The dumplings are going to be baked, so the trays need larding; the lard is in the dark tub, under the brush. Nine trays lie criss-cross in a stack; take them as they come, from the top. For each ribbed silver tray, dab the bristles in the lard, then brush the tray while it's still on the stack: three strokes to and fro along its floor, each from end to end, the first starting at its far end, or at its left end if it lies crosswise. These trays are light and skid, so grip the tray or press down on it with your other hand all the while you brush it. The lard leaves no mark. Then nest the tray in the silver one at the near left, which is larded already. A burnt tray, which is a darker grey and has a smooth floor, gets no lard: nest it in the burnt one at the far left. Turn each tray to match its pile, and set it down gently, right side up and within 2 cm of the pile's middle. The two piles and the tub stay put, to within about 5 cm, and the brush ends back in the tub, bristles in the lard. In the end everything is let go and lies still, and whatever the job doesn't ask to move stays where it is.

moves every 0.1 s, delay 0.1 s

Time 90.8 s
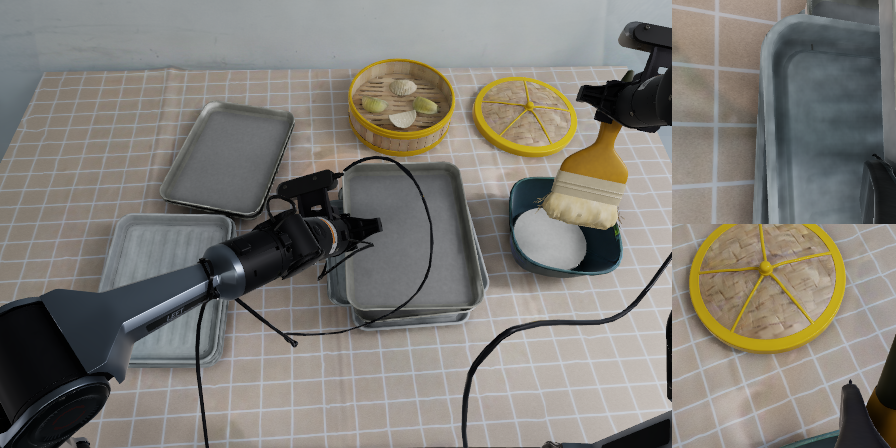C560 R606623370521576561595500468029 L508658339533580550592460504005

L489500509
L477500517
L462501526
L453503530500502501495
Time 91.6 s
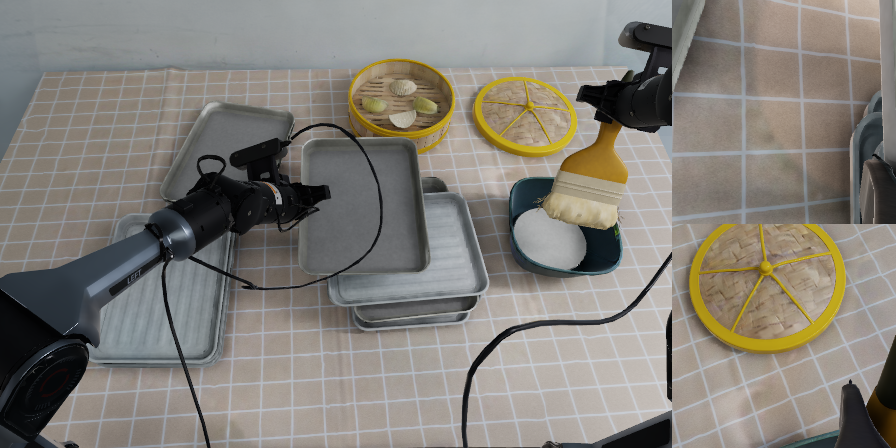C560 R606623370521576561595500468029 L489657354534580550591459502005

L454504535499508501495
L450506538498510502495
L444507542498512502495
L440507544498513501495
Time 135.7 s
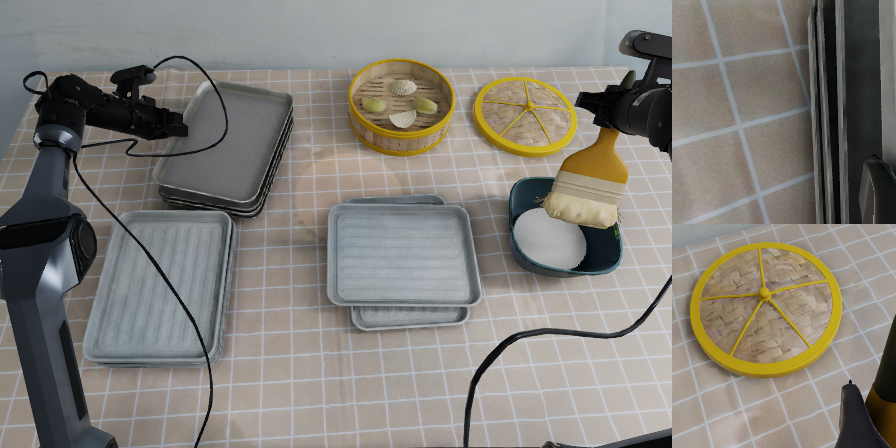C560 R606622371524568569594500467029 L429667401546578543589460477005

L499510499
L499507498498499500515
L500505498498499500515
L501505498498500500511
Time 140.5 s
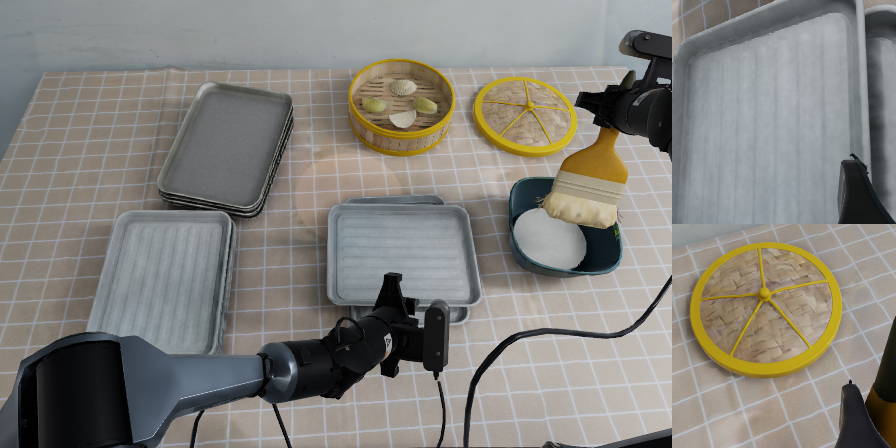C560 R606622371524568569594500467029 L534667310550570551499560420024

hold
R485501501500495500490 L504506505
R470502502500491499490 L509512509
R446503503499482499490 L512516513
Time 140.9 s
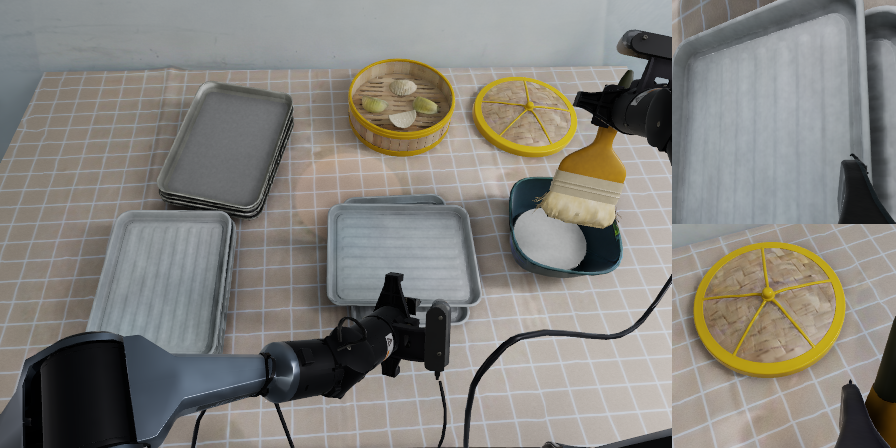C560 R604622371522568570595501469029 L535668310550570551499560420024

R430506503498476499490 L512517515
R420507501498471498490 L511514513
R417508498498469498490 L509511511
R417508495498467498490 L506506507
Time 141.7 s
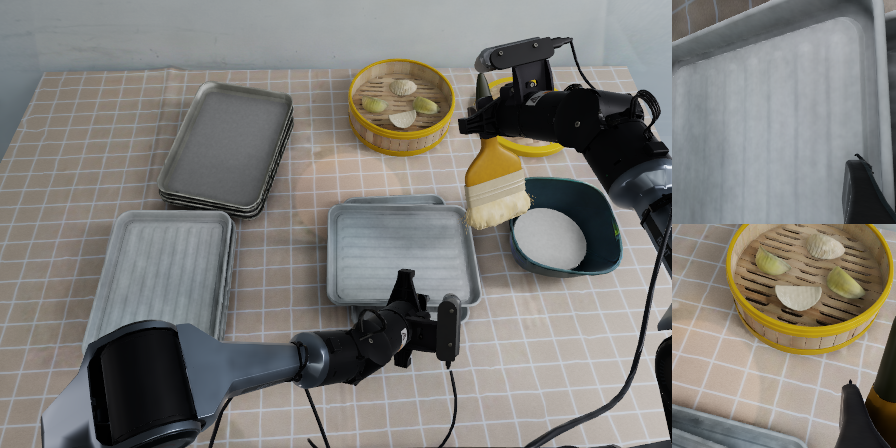C560 R553624370476569569594499534029 L540675315550570552499560420018

R419512477497463497490 L499500502499500499484
R420512473497462497490 L499500501499500499495
R421512470497462498490 L499500501500500500495
R423513466497461498490 L499500501500500500495
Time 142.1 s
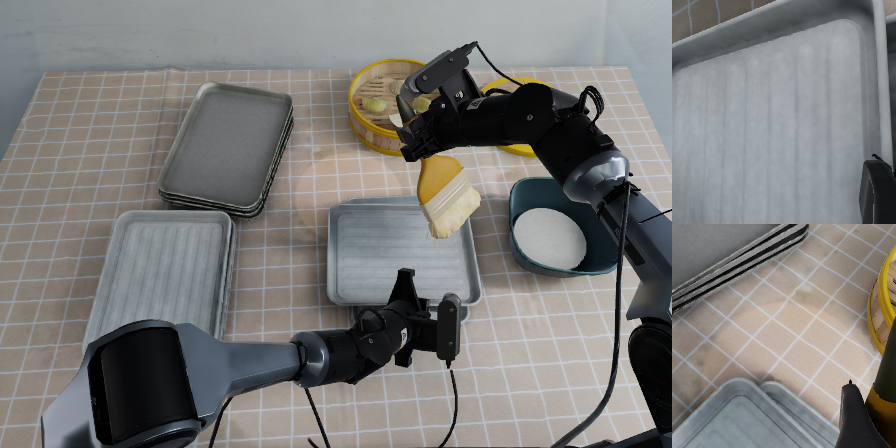C560 R527626363451571552572498570029 L540675315550570552499560420006

R424514463497461498490
R425514460497462498490
R426514459497463498490
R435518465497471498490
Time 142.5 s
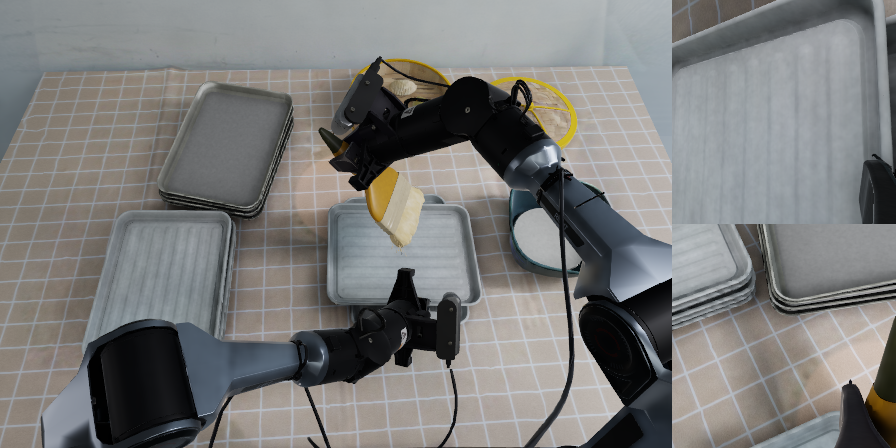C560 R501629352436572526536499593029 L540675315550570551499560420006

R444522472497478498490
R456530483497487499490
R462536491497494499490
R476534496498497500490
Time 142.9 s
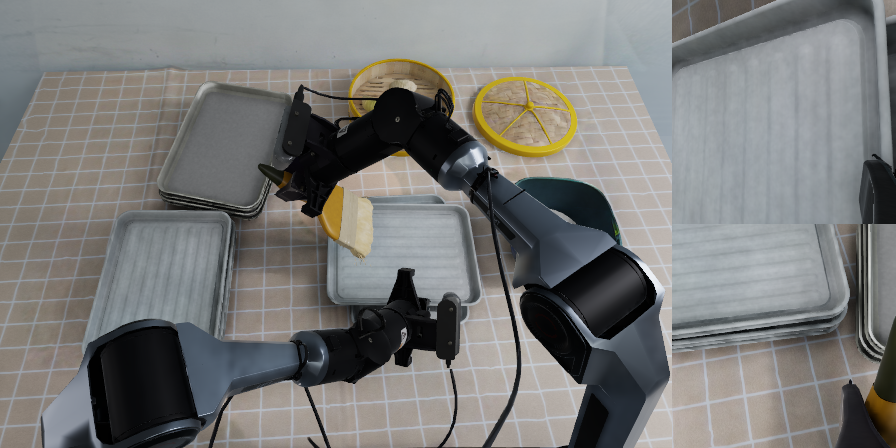C560 R483637344433573509513500599029 L540675315550570551499560420006

R486529500
R495517500
R499511499
R500508497
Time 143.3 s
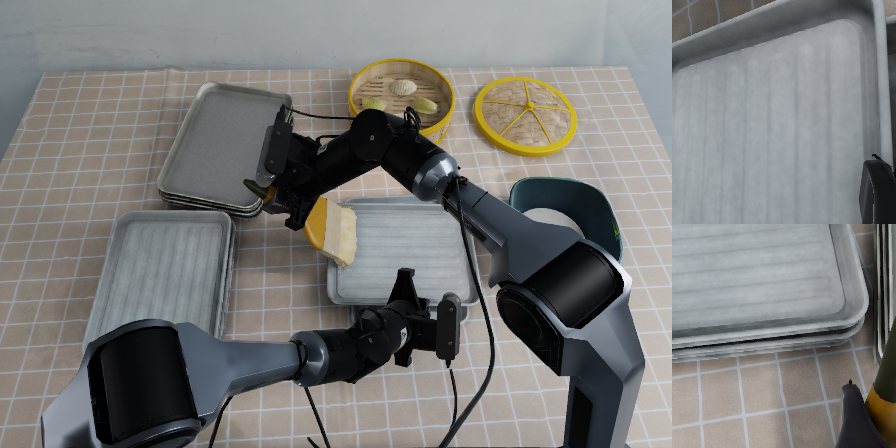C560 R478644344432573508512500599029 L540675315550570551499560420006

R501508497
R501508496
R501507496
R501506497
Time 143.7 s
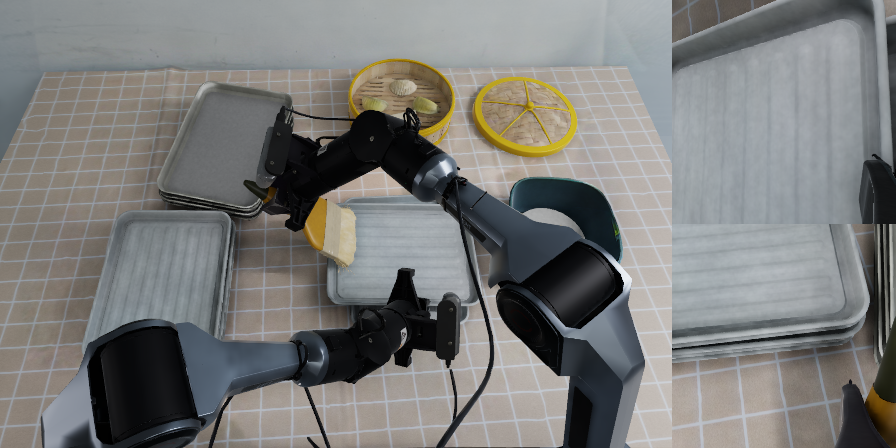C560 R478644344432573508512500599029 L540675315550570551499560420006

R500504498
R500502499
hold
hold
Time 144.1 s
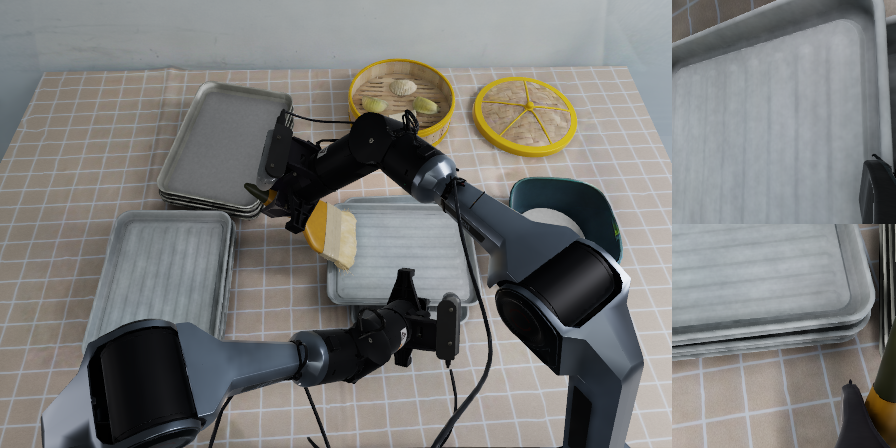C560 R478645343432573507512501599029 L540675315550570551499560420006

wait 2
R500506499
R500512499
R506510500
R512505503501502500490
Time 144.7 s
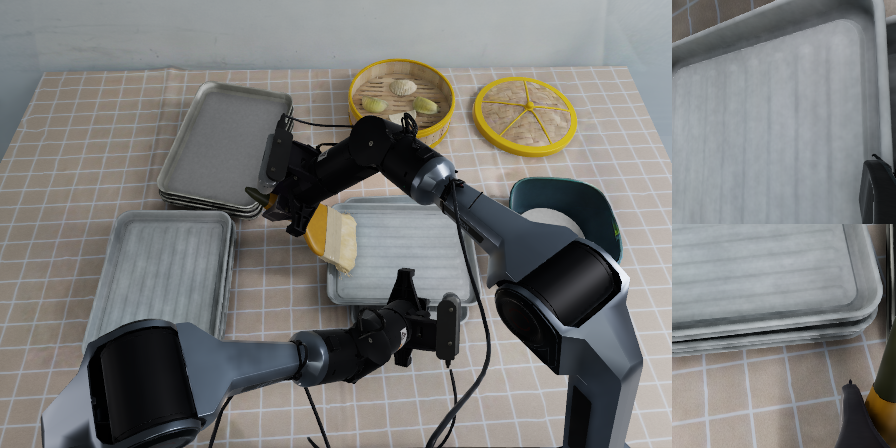C560 R478647343432573506511502599029 L540675315550570551499560420006

R529505504500503499490
R544505505499504499490
R560506508500505499490
R568504508500505499490
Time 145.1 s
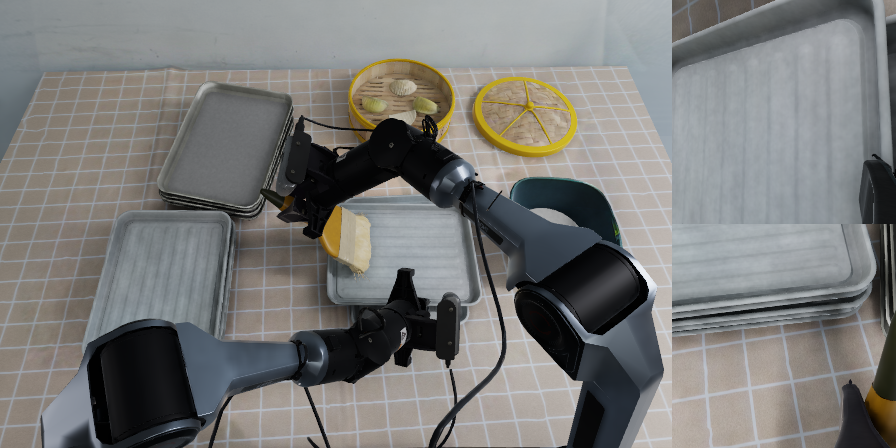C560 R486647343432573508513502599029 L540675315550570551499560420006

R571503506500505499490
R571501505500505499490
R564500503500504499490
R557500501
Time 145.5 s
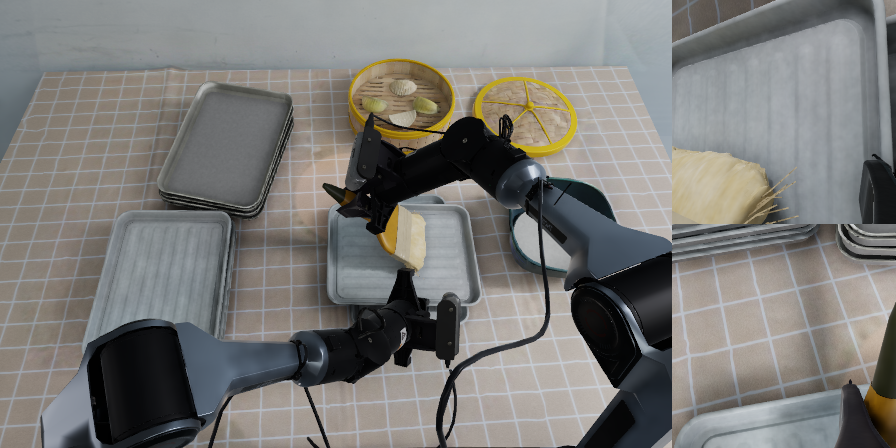C560 R509649346433573512520502598029 L540675315550570551499560420006

R541498500501501500490
R528497498
R508498498
R493499496
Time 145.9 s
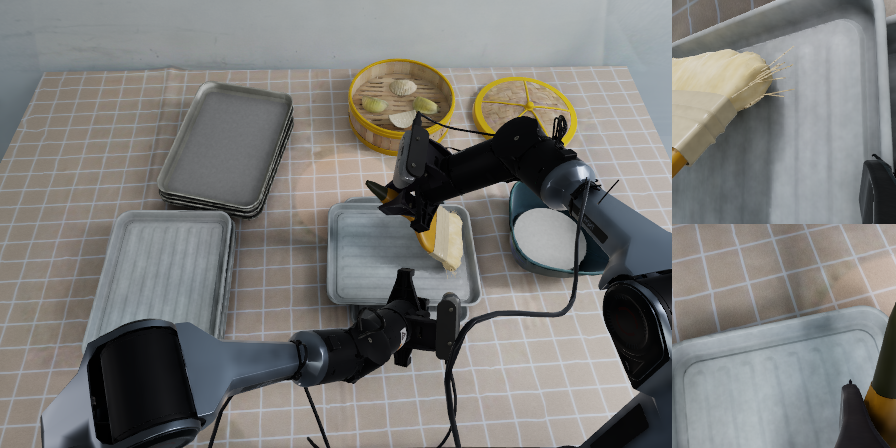C560 R523649347434574515522501597029 L540675315550570551499560420006

R473498495500498501490
R458498495
R443498497500497501490
R435497499500497501490
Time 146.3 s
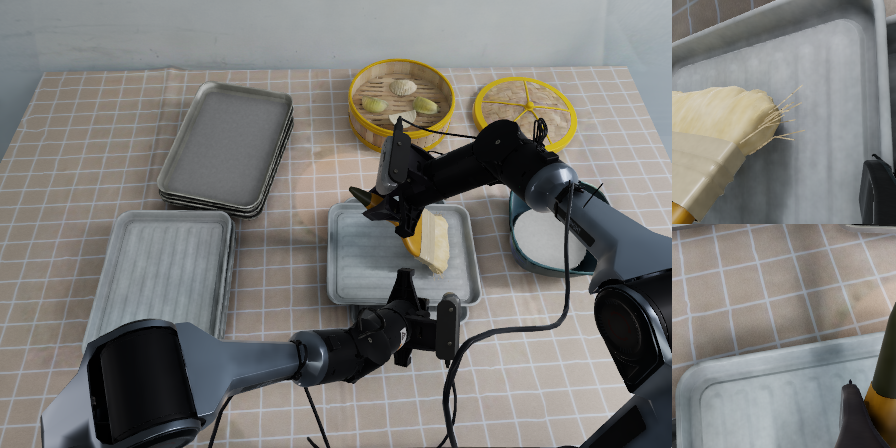C560 R514649344433573512518501598029 L540675315550570551499560420006

R430497499500497500490
R430498499500497500490
R437498500
R444498500501498500490
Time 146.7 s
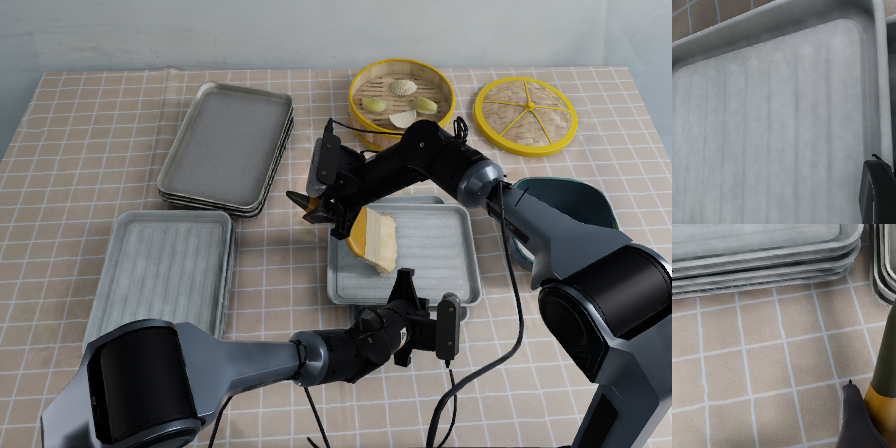C560 R490649343432573507513502599029 L540675315550570551499560420006

R460498502
R472498503
R493498504
R507498505
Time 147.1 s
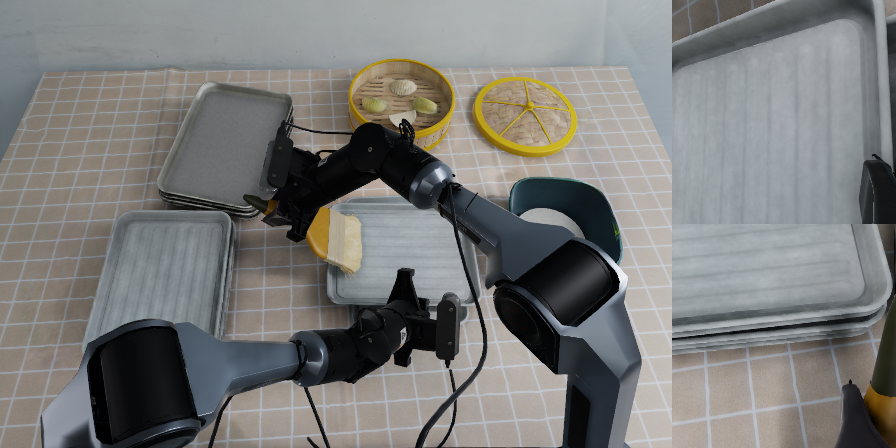C560 R477650342432573505511503599029 L540675315550570551499560420006

R527499506502503499490
R542499506501504499490
R559499508501505500490
R568498510502505500490
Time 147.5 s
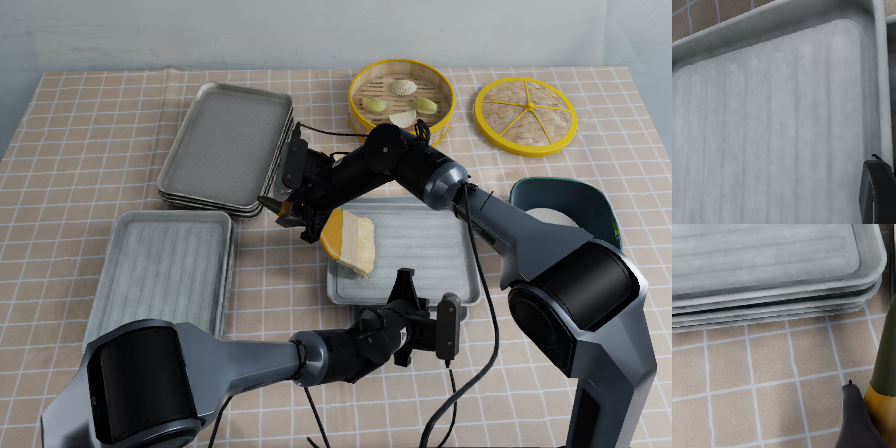C560 R485650342433574506513503599029 L540675315550570551499560420006

R572498508502505500490
R572497506502505500490
R564497503501504500490
R557498501
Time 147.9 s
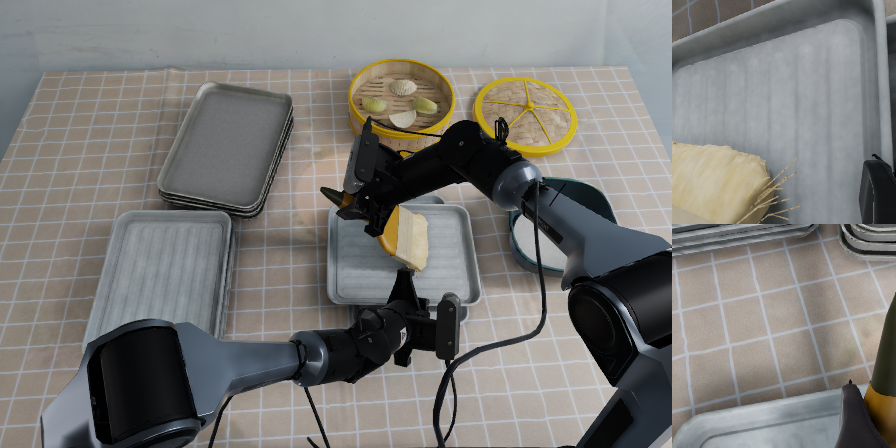C560 R509650346434574513520501598029 L540675315550570551499560420006

R542497500500501500490
R530497499
R513482498
R502467497
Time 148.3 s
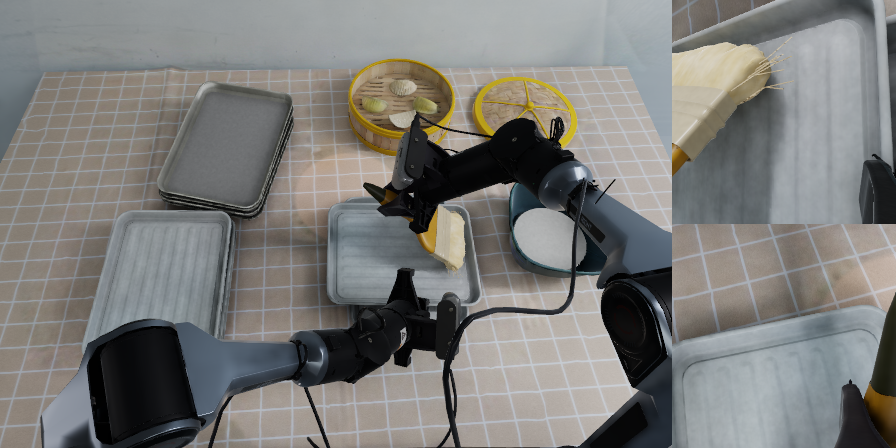C560 R523650347434574514522501597029 L540675315550570551499560420006

R508456503501505501490
R520452510501511500490
R544458521502522500490 L500499499
R565464532502531500490 L500498499
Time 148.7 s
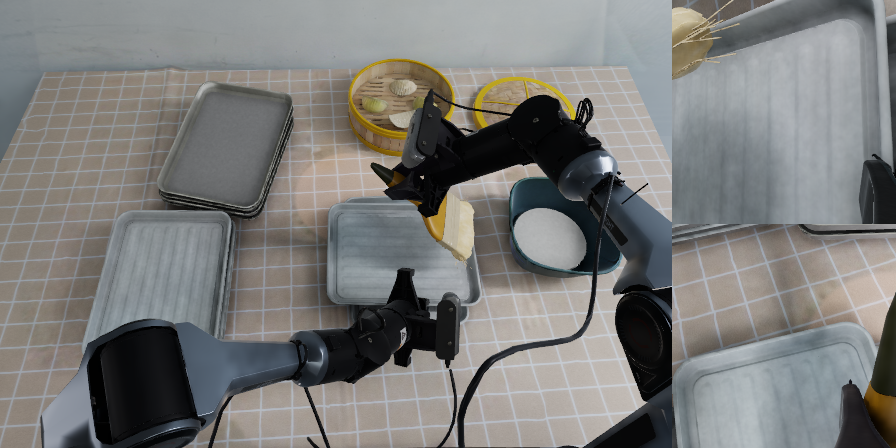C560 R526638349434573519529501596029 L540675315550570551499560420006

R577468536502536500490 L500490499
R581469537503537500490 L500482499501500500495
R569472529503530500490 L500477499
R556476521503522500490 L502473500503501499495
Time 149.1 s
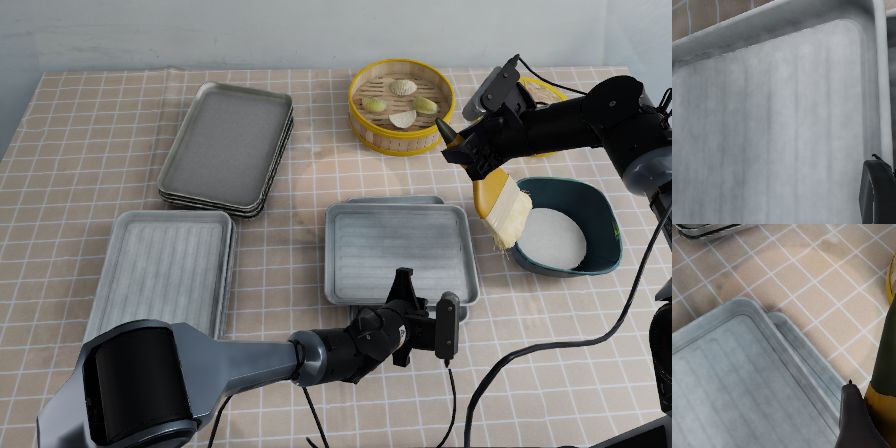C560 R549629359445572541562502579029 L539675315549571551500559419006

R534483512502513499490 L505476500503502498495
R517488506502506499490 L507480500503502498495
R507492502502503499490 L508484499503502498495
R504494501 L508485499503503498495
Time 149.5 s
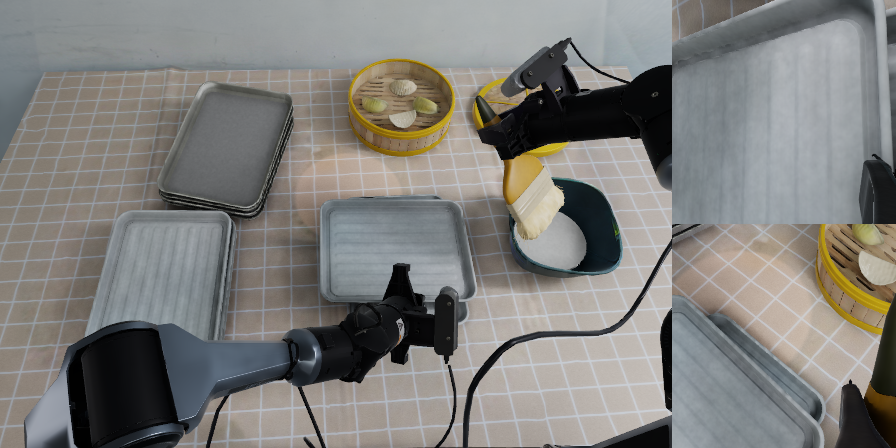C560 R559625363451572549572501569029 L538672316547571552500559419006

R503494501 L509485498502503497495
R503494501 L509486498502503497495
R503495501 L508488498502503498495
R503496502 L506492498
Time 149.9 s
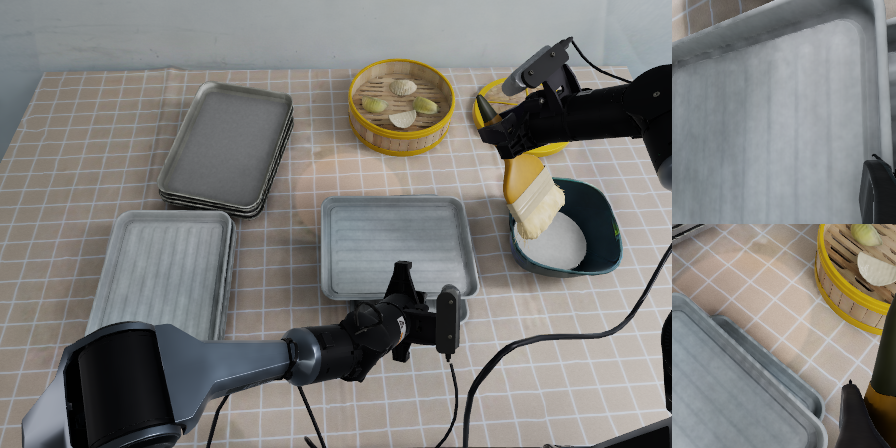C560 R559625363452572550573501569029 L538670316548570553500560420006

R502497502 L503496498
R502498502 L501499498
hold
hold
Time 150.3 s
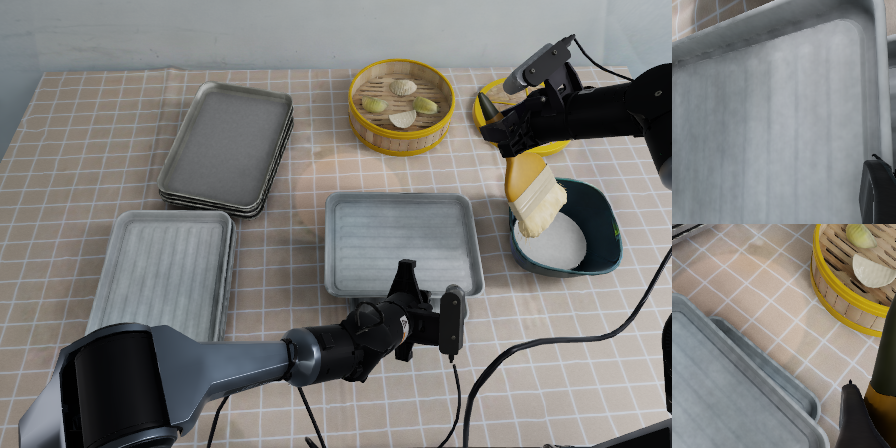C560 R560624363452572551573500568029 L539668316549569553499561421006

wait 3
R513500506501508500490 L489494498499498500495
R526499513502517501490 L477487497
R540499518503527502490 L459481495500496500495
R548501519502533502490 L446480494500493501495
R551503515502536503490 L445483498500483502495
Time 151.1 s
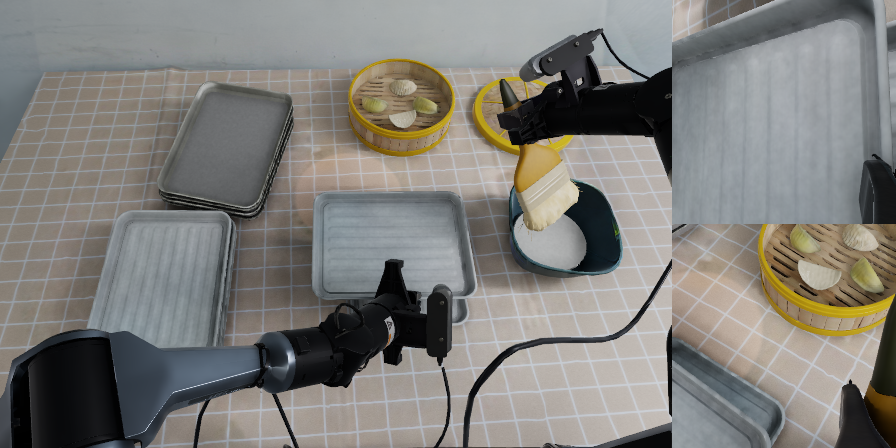C560 R568622368464569562585498552029 L533662313550568553501561420006

R552503512503536503490 L448487504500473502495
R549503507503534503490 L453493510499464502495
R546503504503532502490 L456498511498461502495
R542504501502530502490 L458499515498459502495
